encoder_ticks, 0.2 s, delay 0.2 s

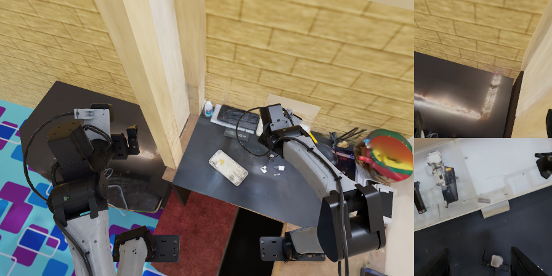R joints 14 89 58 -38 19 46, 340 -200 81, 40 -24 -89, -57 -82 -4, 47. L joints 18 52 65 -48 15 9, 274 271 299, 83 -1 -55, 0 -100 1, 98. Camera -12 33 868, 42 1 -91, 0 -100 -1
2212,3061,2702,1614,2264,2571,47,2249,2637,2785,1500,2219,2152,98

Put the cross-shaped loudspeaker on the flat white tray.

2211,3087,2720,1542,2215,2717,47,2249,2637,2785,1500,2219,2152,98
